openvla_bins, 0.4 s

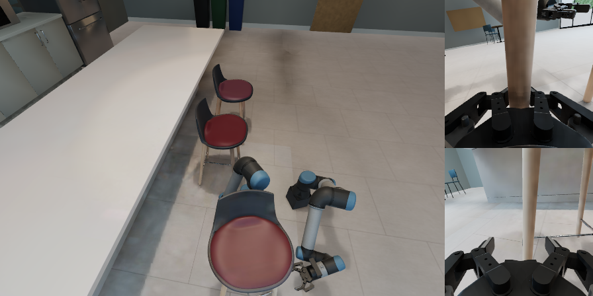R 399 756 1226, -93 36 3, -21 -60 77, 85. L 285 636 1503, 92 39 -10, -38 76 -53, 15. Camera 1746, 0 -70 -71

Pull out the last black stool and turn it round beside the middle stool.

128 128 128 128 128 128 254 110 125 129 131 131 133 46
